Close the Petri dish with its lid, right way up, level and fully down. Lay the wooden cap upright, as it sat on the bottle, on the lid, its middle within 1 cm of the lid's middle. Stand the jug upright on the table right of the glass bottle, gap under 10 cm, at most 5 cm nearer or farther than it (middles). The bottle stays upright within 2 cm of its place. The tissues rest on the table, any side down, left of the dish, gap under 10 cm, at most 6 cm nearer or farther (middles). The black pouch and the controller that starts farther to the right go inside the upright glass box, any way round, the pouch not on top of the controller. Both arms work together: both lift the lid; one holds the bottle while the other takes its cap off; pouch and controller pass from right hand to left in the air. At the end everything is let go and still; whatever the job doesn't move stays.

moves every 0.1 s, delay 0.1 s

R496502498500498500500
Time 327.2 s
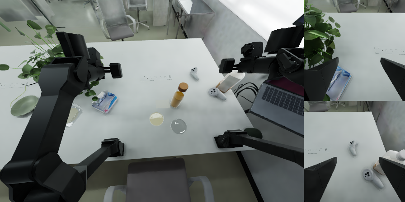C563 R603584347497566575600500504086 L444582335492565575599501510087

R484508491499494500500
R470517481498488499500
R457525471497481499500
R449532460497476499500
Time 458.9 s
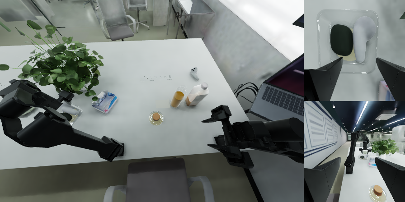C563 R545577261401489499500500600070 L367629302478597509537500593069

L502498499
L510495496501503501500
L521492491503506502500
L531491487504509503500
L538492485504510503500
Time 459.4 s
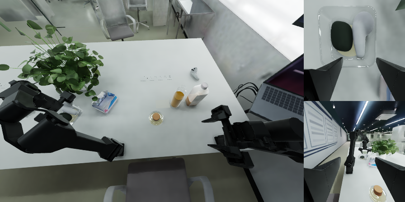C563 R545577261401489499500500600070 L373627299477596512542499591069

L543496483504511504500
L545500482505512504500
L544505481505512505500
L540509483505512505500
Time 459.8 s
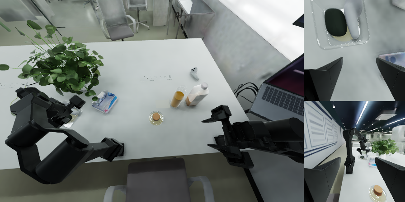C563 R545577261401489499500500600070 L390625292474594522556496583069

L534512486504510504500
L525511490503507503500
L515507494502504502500
L506502498
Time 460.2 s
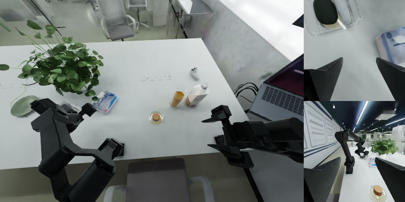C563 R545577261401489499500500600070 L402629287473591530566495575069

hold
hold
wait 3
L503501508501505501500
L510502528504516505500
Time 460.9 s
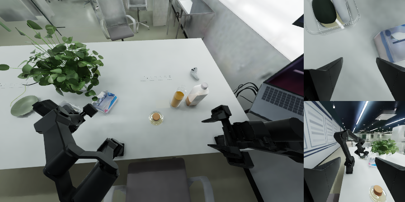C563 R545577261401489499500500600070 L403629287472591532567495574069

L520502548508527509500
L531502558510533511500
L535500553510532510500
L527499535507522507500
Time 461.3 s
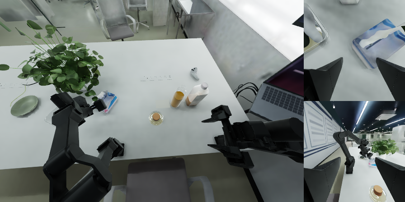C563 R545577261401489499500500600070 L412630305477583551590497544069

L512499514503509503500
L503501502
hold
hold
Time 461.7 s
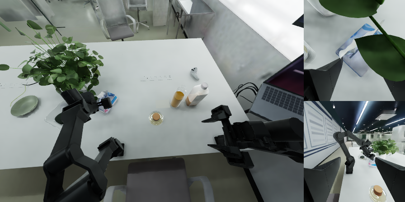C563 R545577261401489499500500600070 L417630311481580557595500531069

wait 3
L498504505
L497507509
L496508512
L496506510
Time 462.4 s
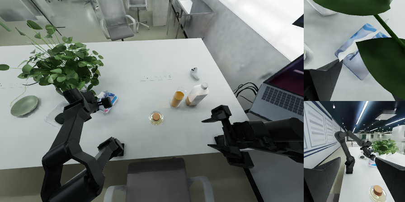C563 R545577261401489499500500600070 L417632313482580557595500531069

L496508509
L497510508
L498509506
L505506502501502500500
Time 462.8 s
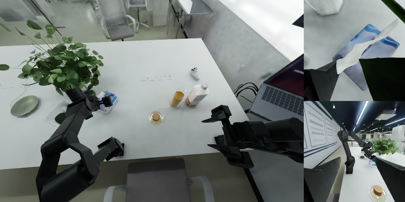C563 R545577261401489499500500600070 L415635317481580557595500531069

L511506498500504500500
L515506497500505500500
L516505497499505499500
L516505495499505499500
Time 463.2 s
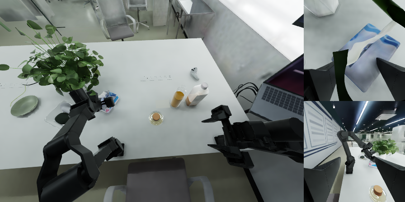C563 R545577261401489499500500600070 L418636317483578560596500527069

L516504495499505500500
L516504494499505500500
L516503494499505499500
L516504493499505499500
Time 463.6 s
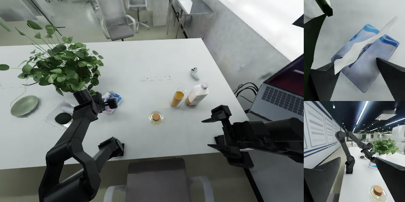C563 R545577261401489499500500600070 L424636316486578561598500521069

L516504492498506499500
L516504493499506500500
L515503494499505500500
L515504493499504499500
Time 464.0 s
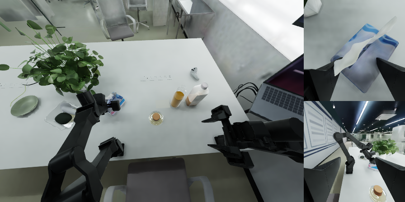C563 R545577261401489499500500600070 L430636314491578562599500514069

L514504492498505499500
L514504490498505499500
L515503491499506500500
L515504491499506500500
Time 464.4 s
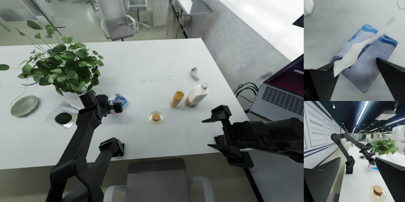C563 R545577261401489499500500600070 L435636312495578562600500507069

L515504491499505500500
L515503491499505499500
L512503491499505499500
L511504490498505500500
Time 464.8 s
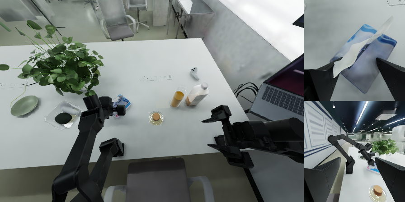C563 R545577261401489499500500600070 L440636309500578563600500500069

L512504489498505500500
L513503489499506500500
L513503489499506500500
L514504488499506500500
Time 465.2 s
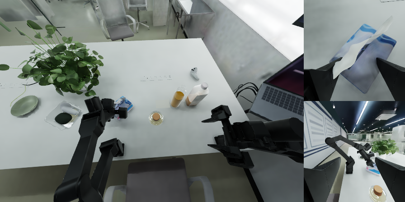C563 R545577261401489499500500600070 L445636306504578562600501493069

L513503488499506500500
L513503488499506499500
L509503492499504499500
L508503491498504500500
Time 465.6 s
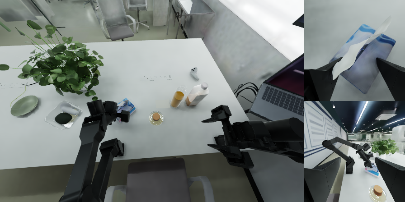C563 R545577261401489499500500600070 L450636302509578562599500485069

L509504488498505500500
L510503487499506500500
L511503487499507500500
L510503487499506500500
